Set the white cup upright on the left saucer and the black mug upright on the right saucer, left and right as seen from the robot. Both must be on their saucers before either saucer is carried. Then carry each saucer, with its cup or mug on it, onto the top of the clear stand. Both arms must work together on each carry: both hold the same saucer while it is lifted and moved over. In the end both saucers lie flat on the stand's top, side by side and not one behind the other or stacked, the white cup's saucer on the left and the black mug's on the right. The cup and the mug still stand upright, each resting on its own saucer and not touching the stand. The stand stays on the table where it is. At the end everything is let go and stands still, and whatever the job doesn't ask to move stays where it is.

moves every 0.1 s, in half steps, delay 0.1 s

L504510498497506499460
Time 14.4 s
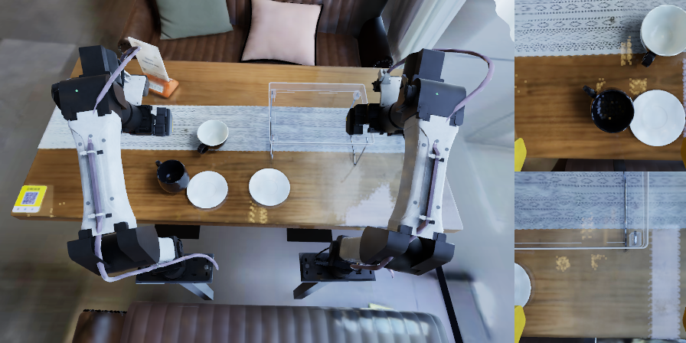C562 R576641358501589545600499500094 L438644360501589545600500498094

L506522495493512499460
L516546491486526498466
L525562487480538496484
L531574486477546493493
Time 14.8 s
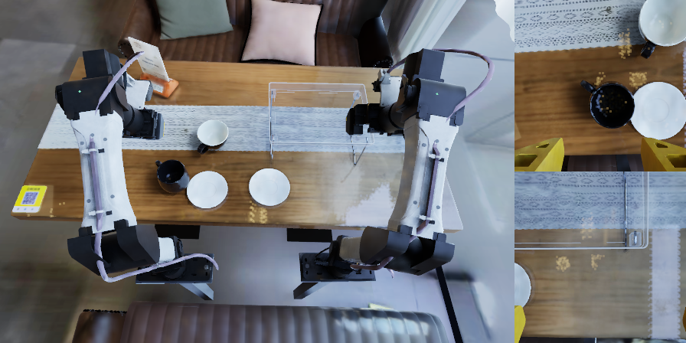C562 R576641358501589545600499500094 L439649359503592540600500492042

L534576487477550493500
L535576486476552491500
L536576484478554490500
L536574484478554490500
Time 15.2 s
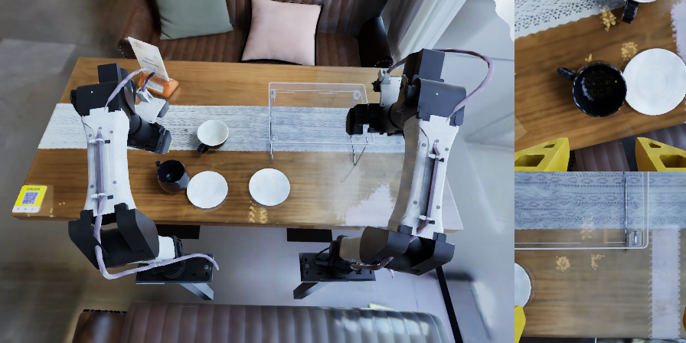C562 R576641358501589545600499500094 L443662356512596524596495471039

L537566485481552491500
L531548490488542492500
L527540492490536492500
L524534496492530493500
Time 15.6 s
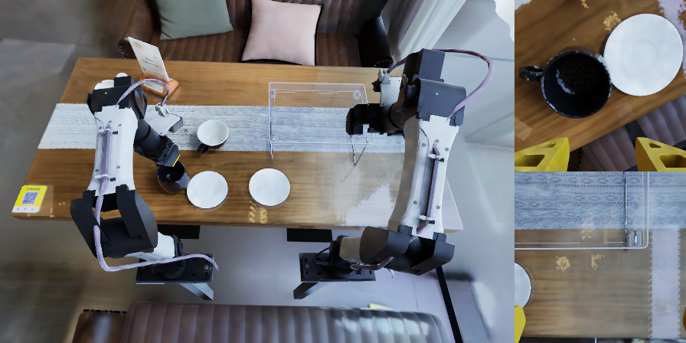C562 R576641358501589545600499500094 L446672353519598509587488452039

L525534497492528493500
L523530498494524492500
L520522500497520493500
L518516501499514492500
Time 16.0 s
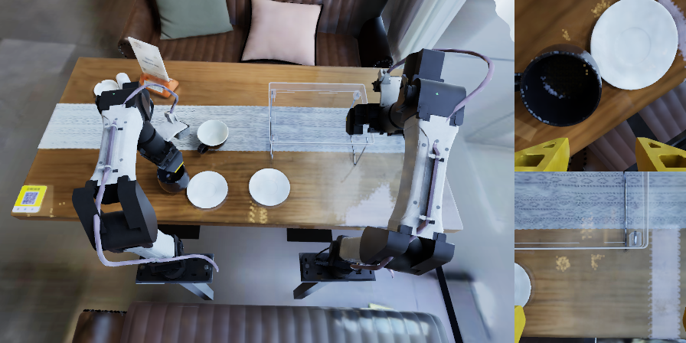C562 R576641358501589545600499500094 L448677351520598501580484443039

L516516502499514492500
L518516501497514493500
L518520501497514493500
L518518501497514493500
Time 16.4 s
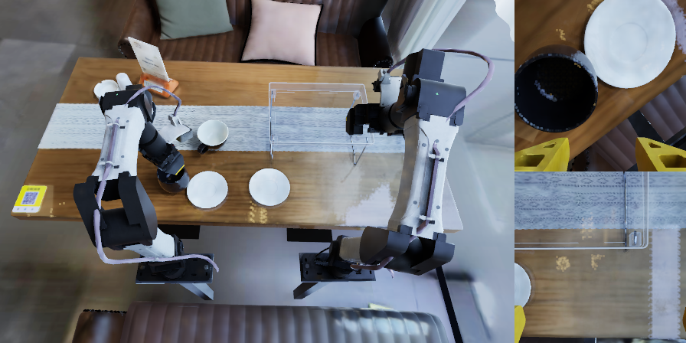C562 R576641358501589545600499500094 L449680350521598497577482439039

L516512502498510495500
L514508502499508494500
L512504503501506493500
L512504501502504495500
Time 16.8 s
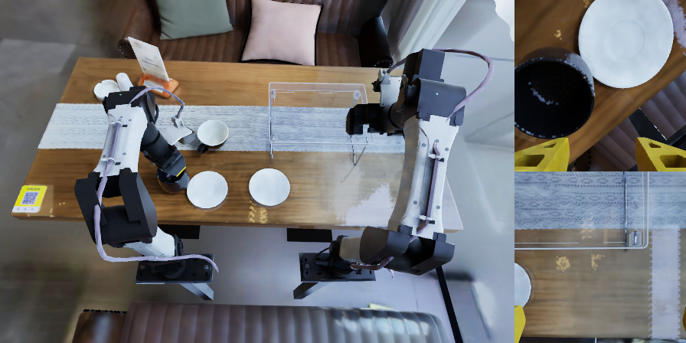C562 R576641358501589545600499500094 L450681350521598495575480436039

L512504503500504496500
L512502503500502496500
L510500502502502495500
L505500502
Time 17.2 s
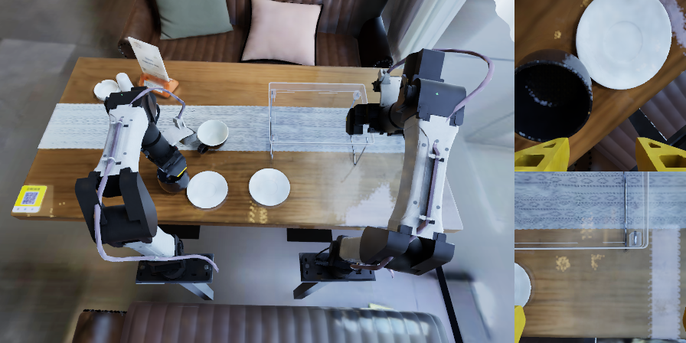C562 R576641358501589545600499500094 L451682350522597495574480436039

L503500501
L503500501
hold
hold
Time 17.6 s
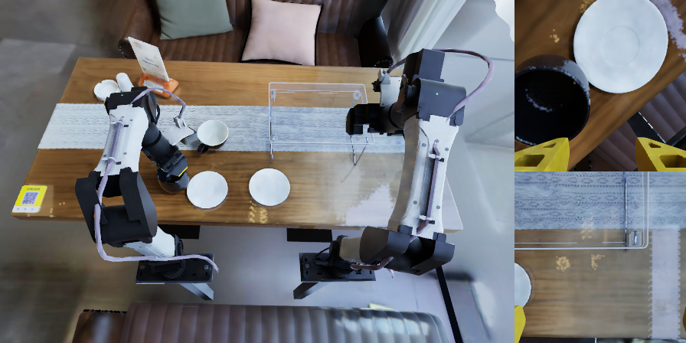C562 R576641358501589545600499500094 L451682351524597495573479435039

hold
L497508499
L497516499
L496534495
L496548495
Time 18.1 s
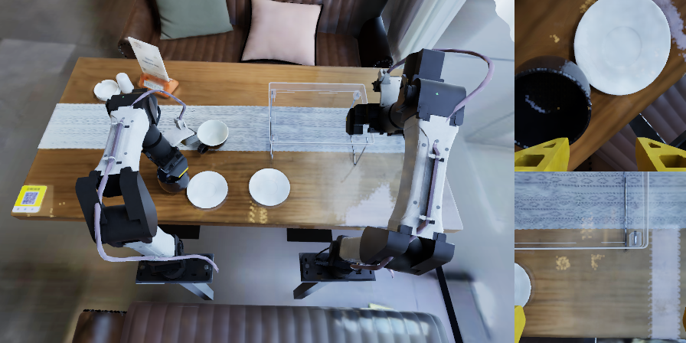C562 R576641358501589545600499500094 L451684351524597495573479435039

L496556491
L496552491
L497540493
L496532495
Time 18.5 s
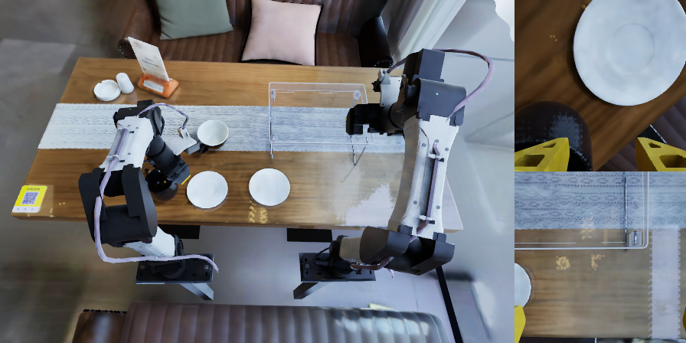C562 R576641358501589545600499500094 L451693350524597495573479435039

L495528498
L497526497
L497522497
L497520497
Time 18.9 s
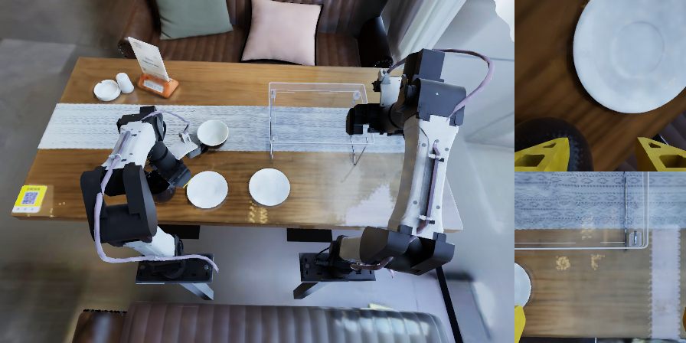C562 R576641358501589545600499500094 L451698350524597496573479434039

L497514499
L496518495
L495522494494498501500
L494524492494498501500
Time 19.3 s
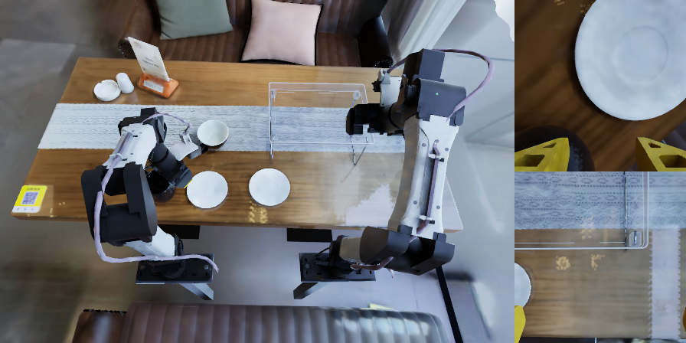C562 R576641358501589545600499500094 L452700351525597498572480434039

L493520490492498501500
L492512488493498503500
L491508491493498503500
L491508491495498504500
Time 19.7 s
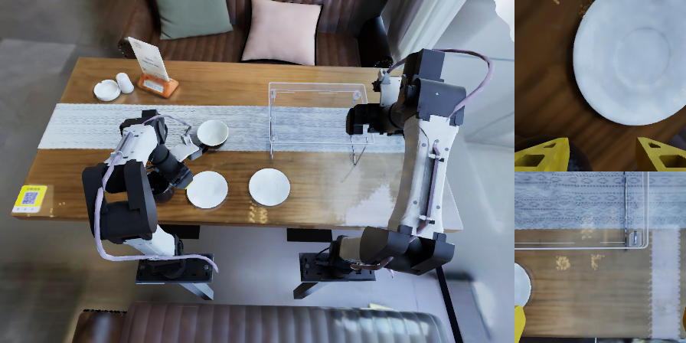C562 R576641358501589545600499500094 L452701351526597497572479434039

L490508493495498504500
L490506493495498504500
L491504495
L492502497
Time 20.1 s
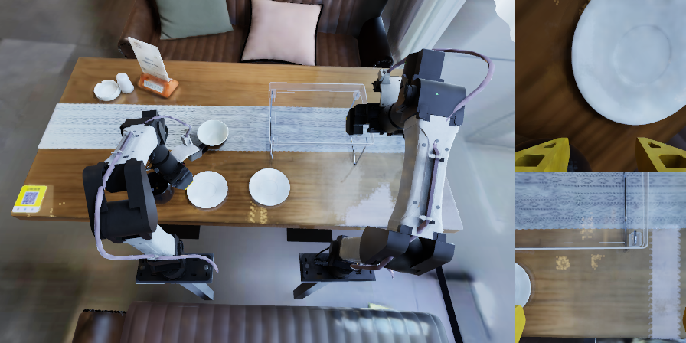C562 R576641358501589545600499500094 L452702350525597496572479434039

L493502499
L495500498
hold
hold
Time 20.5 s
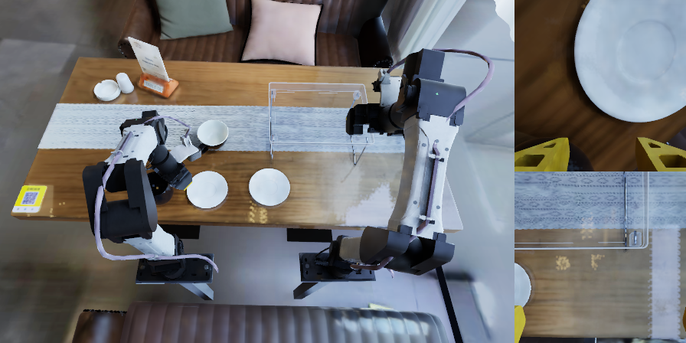C562 R576641358501589545600499500094 L451702350524597495572479434039

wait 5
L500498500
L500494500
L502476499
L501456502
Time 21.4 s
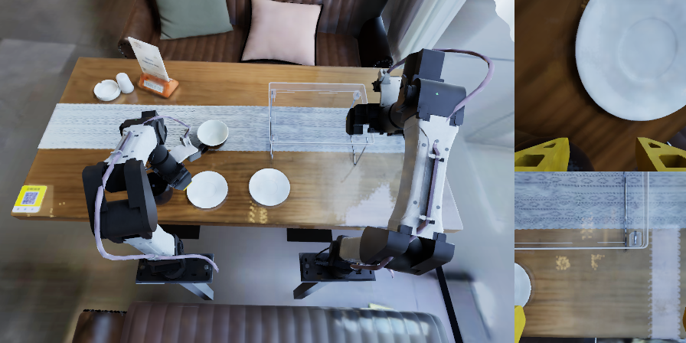C562 R576641358501589545600499500094 L451702349524597494572478434039

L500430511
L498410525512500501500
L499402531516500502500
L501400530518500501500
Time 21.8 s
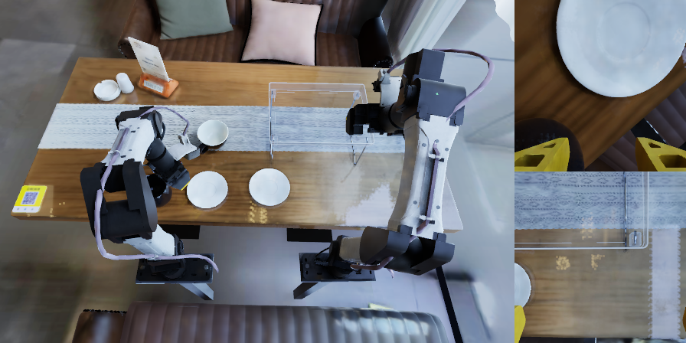C562 R576641358501589545600499500094 L451695346524596487572474436039

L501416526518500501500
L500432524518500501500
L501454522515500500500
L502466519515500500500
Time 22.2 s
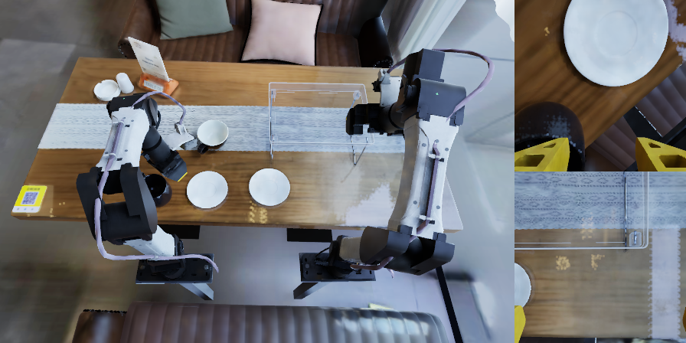C562 R576641358501589545600499500094 L451685348524597489573475436039

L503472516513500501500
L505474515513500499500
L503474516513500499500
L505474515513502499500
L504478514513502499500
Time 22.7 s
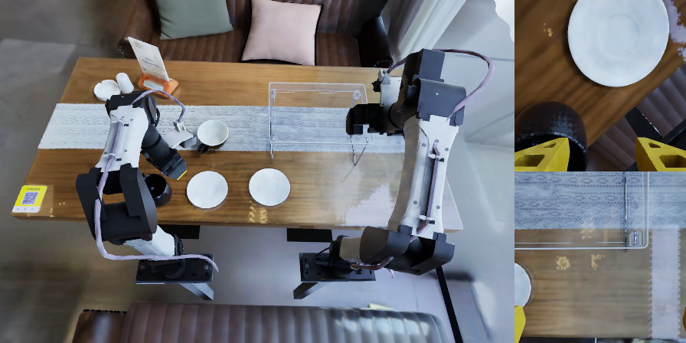C562 R576641358501589545600499500094 L450684349523597491573476436039

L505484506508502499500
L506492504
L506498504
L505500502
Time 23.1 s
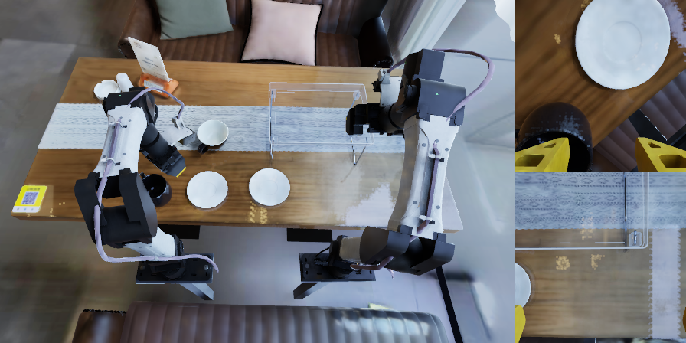C562 R576641358501589545600499500094 L450681350523597495573479435039

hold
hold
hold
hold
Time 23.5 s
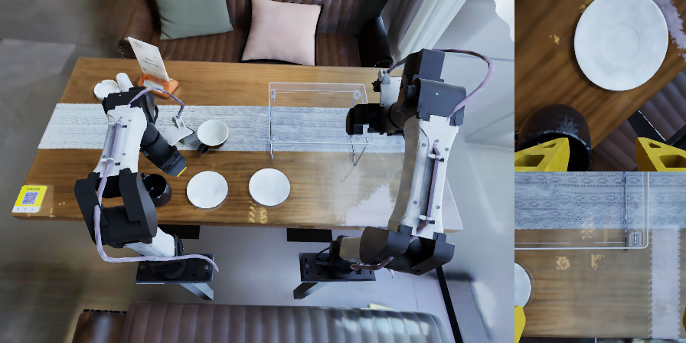C562 R576641358501589545600499500094 L451681350524597495573479435039

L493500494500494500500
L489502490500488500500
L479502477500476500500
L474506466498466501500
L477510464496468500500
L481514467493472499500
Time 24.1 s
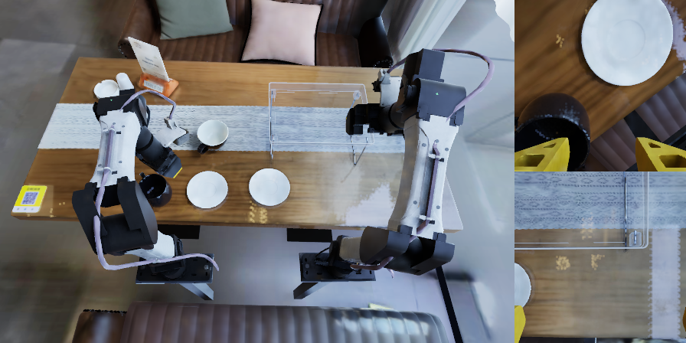C562 R576641358501589545600499500094 L447679348524597500579481442039

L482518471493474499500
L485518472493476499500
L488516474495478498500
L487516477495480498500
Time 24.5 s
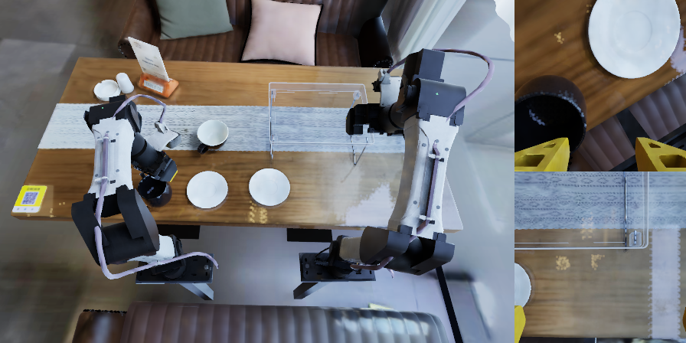C562 R576641358501589545600499500094 L444680345524597502585480452039

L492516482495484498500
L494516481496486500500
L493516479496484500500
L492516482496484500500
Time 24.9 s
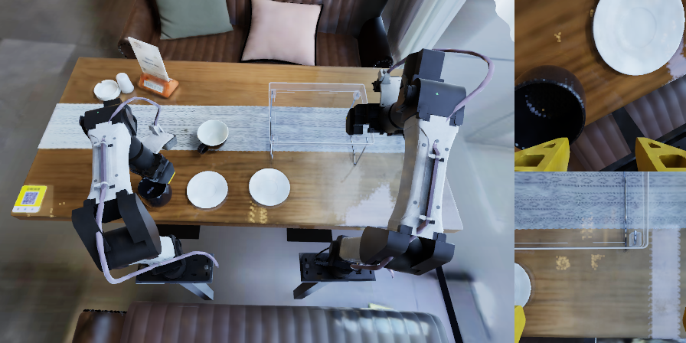C562 R576641358501589545600499500094 L443680343524597504588480458039

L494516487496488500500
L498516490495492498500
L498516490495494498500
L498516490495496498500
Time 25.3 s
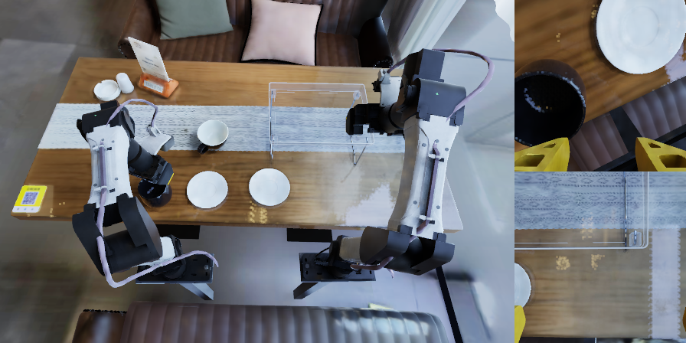C562 R576641358501589545600499500094 L442680342524597505590480461039

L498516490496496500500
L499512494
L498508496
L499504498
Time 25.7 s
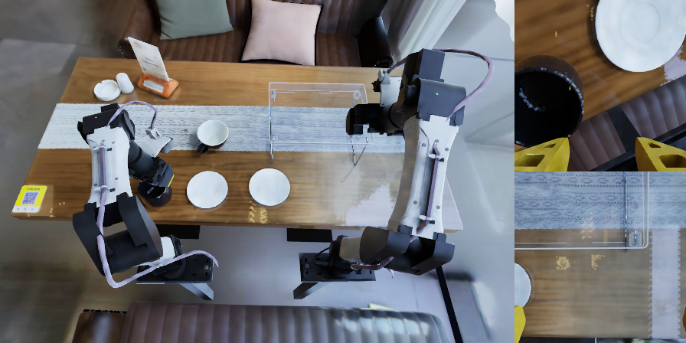C562 R576641358501589545600499500094 L442681341524597503590479463039

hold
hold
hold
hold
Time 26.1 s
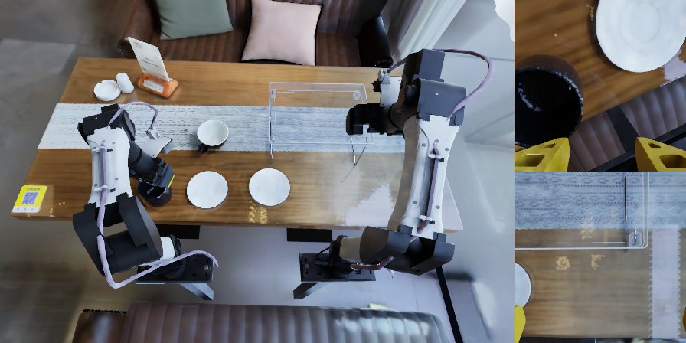C562 R576641358501589545600499500094 L442682341524597503591479463039

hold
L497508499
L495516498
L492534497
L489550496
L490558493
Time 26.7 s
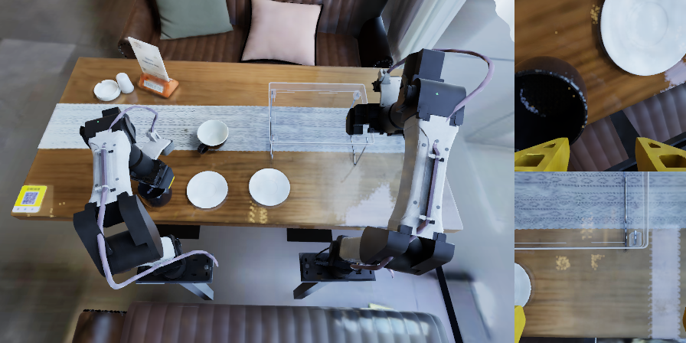C562 R576641358501589545600499500094 L441686341524597505591479464039

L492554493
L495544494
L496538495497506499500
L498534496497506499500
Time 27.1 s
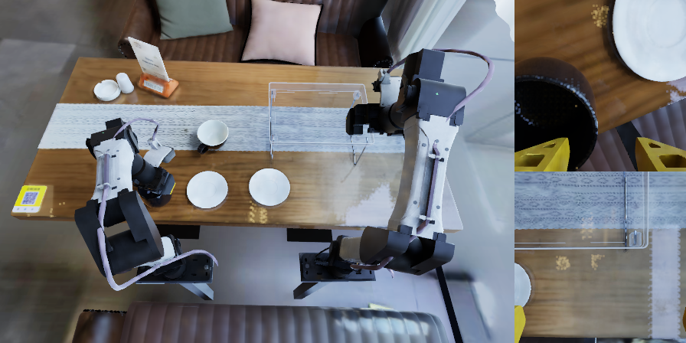C562 R576641358501589545600499500094 L440694341523597505592480465039

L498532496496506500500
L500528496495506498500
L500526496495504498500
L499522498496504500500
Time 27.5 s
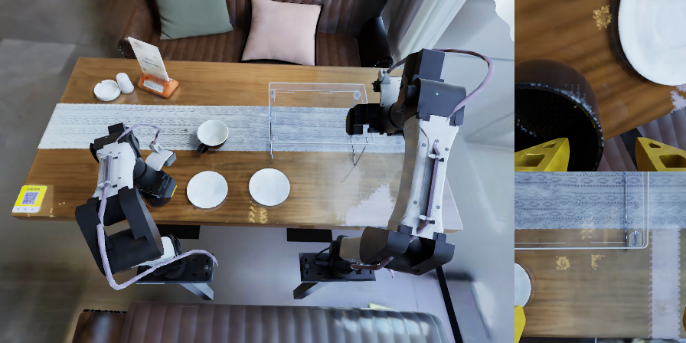C562 R576641358501589545600499500094 L440698341523597506591480465039

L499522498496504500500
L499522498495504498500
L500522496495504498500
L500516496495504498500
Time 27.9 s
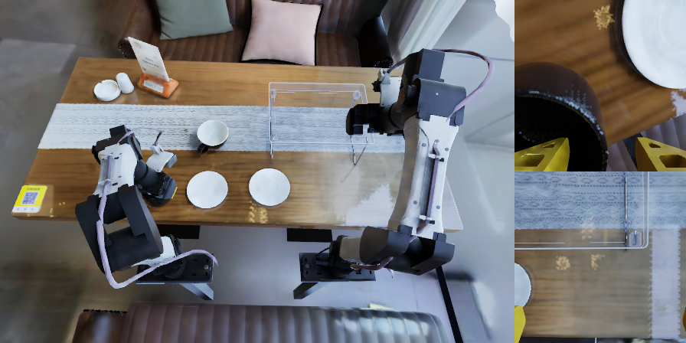C562 R576641358501589545600499500094 L440700341523597506591480465039

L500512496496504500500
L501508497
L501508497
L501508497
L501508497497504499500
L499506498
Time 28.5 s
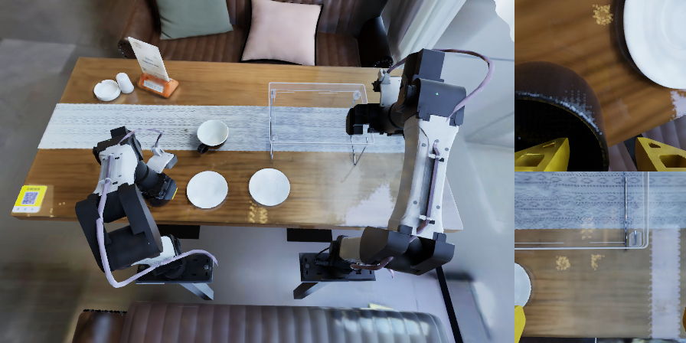C562 R576641358501589545600499500094 L440701341523597505591480465039

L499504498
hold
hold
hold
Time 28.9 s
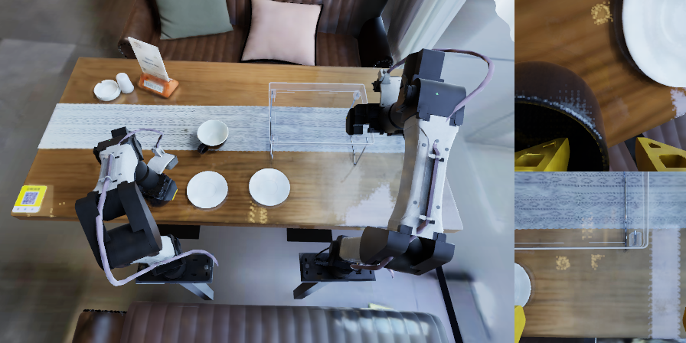C562 R576641358501589545600499500094 L440702340524597504591479464039

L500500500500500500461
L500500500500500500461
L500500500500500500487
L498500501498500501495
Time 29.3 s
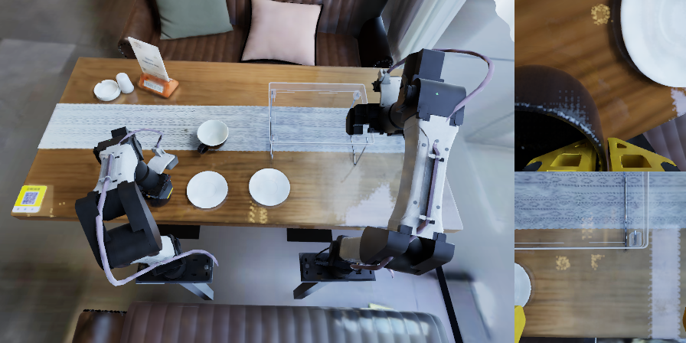C562 R576641358501589545600499500094 L440702340524597504590479463006

L497500499498500501495
L498500501498500501495
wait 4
L498488501
L500476500
L510454502500508504495
L519432509501514508495
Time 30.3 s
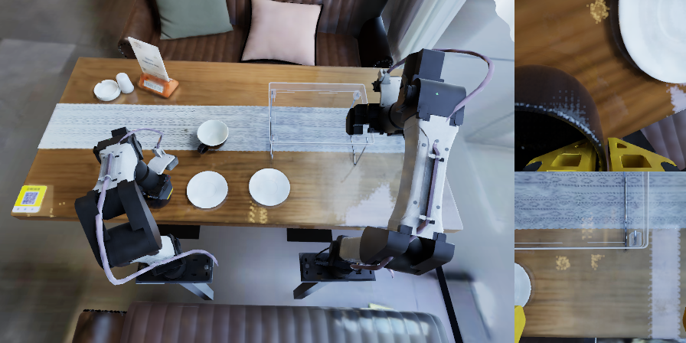C562 R576641358501589545600499500094 L440701339525597500590477464006

L538426516506528513495
L555428515508538514495
L568438500506542513495
L569444493506542513495
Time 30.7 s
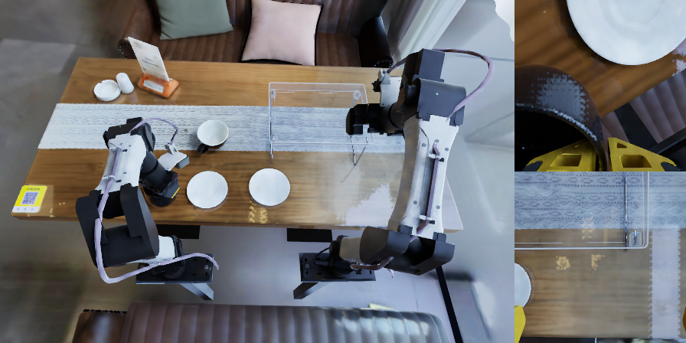C562 R576641358501589545600499500094 L448694337520598490583478449006

L571452488507540510495
L571458483506540508495
L574466480506538504495
L576470479507536501495
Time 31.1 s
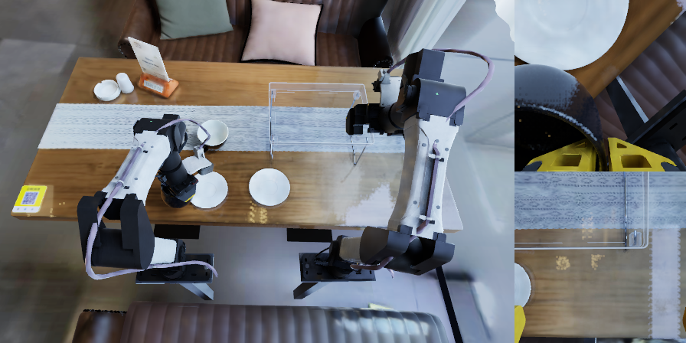C562 R576641358501589545600499500094 L460691332511598481567479429006

L580474479505536498495
L582476478505536496495
L587480485506534493495
L591486487502534490495
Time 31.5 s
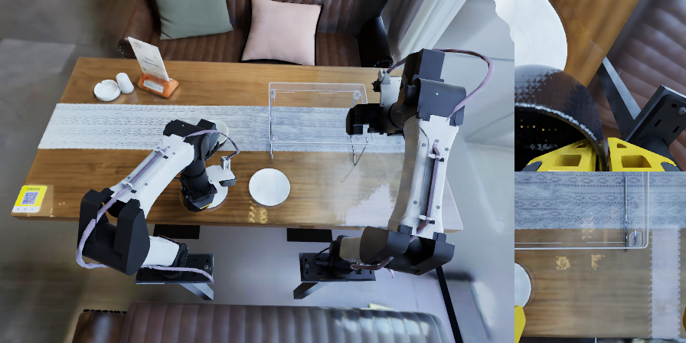C562 R576641358501589545600499500094 L472690327504597478547479414006

L594488495501534487495
L599488501502534484495
L602488513504536480495
L603488519504538479495
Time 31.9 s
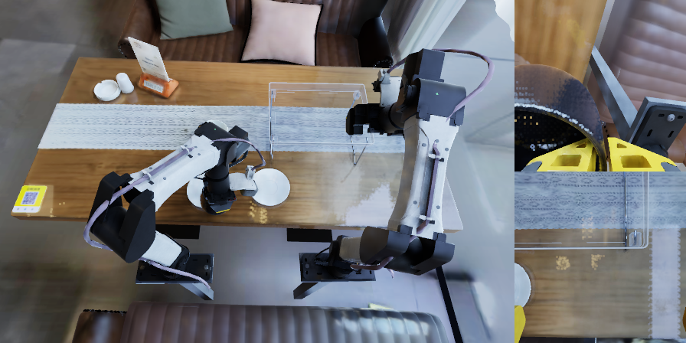C562 R576641358501589545600499500094 L485691324500597475527476407006

L601486529504538479495
L599484534503538477495
L595480540505538476495
L587478542506536475495
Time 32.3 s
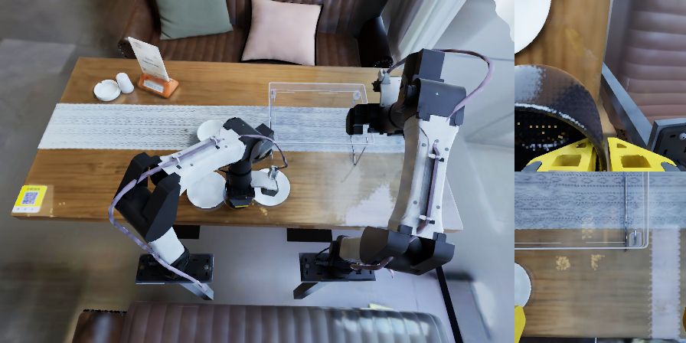C562 R576641358501589545600499500094 L498693329500597474508474404006

L569478532505528478495
L561476527504524480495
L555476525504520480495
L553476524504518480495
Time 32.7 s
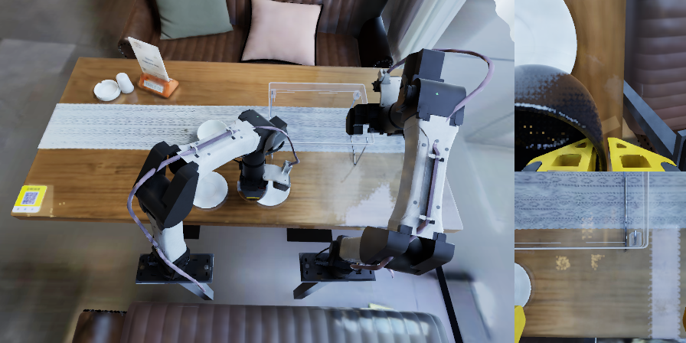C562 R576641358501589545600499500094 L506693335501597475495475403006

L548476518503516483495
L544474515503514483495
L537474510502512486495
L534474507502510486495
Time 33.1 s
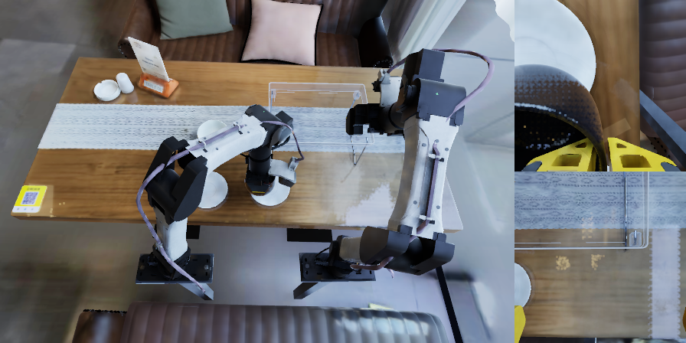C562 R576641358501589545600499500094 L510693339503597476488477404006

L534474507502510486495
L534474507501510487495
L535474509501510487495
L530474504501508487495
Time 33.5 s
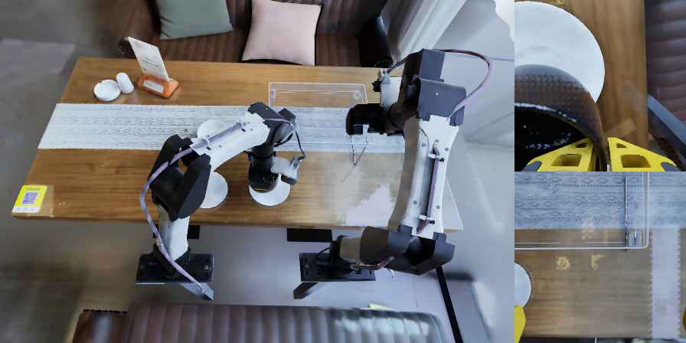C562 R576641358501589545600499500094 L512693341503597477484477404006

L526476499501506488495
L524474496501504488495
L523474496501504488495
L523474496501504488495
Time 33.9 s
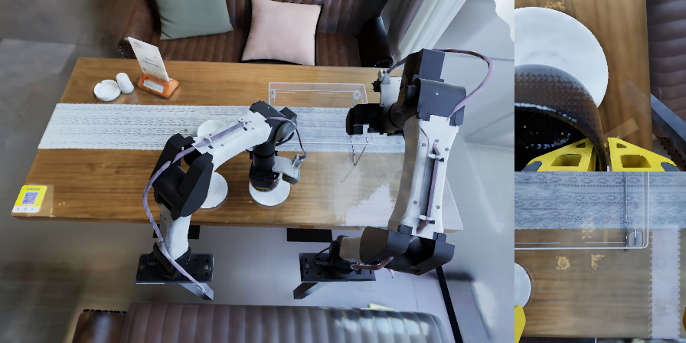C562 R576641358501589545600499500094 L513693342503597477483478404006

L523474496501504488495
L520478495500502491495
L513484494499502494495
L507490497
